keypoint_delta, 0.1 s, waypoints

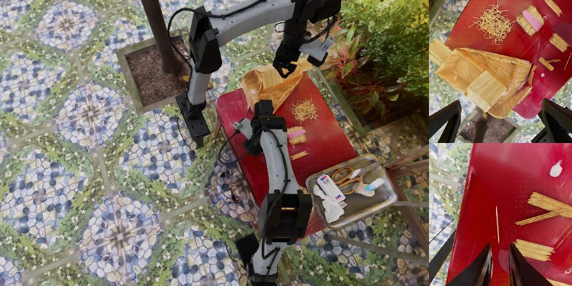R 153 821 197, -1 100 0, 72 0 69, 21. L 243 625 426, 21 97 -12, -46 -1 -89, 88. Camera 876, 0 97 25, 100 0 0

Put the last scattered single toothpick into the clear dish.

R495501501499500492504500500 L499500500499501497505500504
